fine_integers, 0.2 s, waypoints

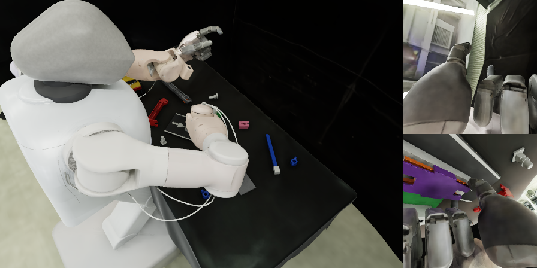R 399 37 41, -12 22 -97, -87 -48 0, 37, tips -48 -74 200, -45 -121 199, -22 -78 97, -3 -80 91, 16 -85 80. L 515 37 411, 29 -87 40, 94 33 4, 55, tips -50 66 198, -48 131 199, -25 78 97, -3 80 93, 15 86 83. Camera -18 -594 950, 36 49 -79, 80 -61 -1
39945,3665,4065,-25824,15226,3297,3664,-4808,-7443,19986,-4509,-12058,19936,-2184,-7826,9729,-256,-7958,9071,1568,-8549,8016,51489,3659,41092,7387,9784,-10646,5465,-4990,6575,19829,-4834,13147,19887,-2464,7840,9744,-289,8012,9335,1498,8551,8291

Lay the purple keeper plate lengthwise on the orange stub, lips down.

39946,3667,3857,-25820,15216,3301,2030,-4829,-7407,19995,-4514,-12069,19938,-2184,-7826,9729,-256,-7958,9071,1568,-8549,8016,51490,3666,41102,7400,9777,-10650,5719,-4960,6639,19822,-4804,13070,19881,-2466,7842,9741,-289,8012,9335,1498,8551,8291
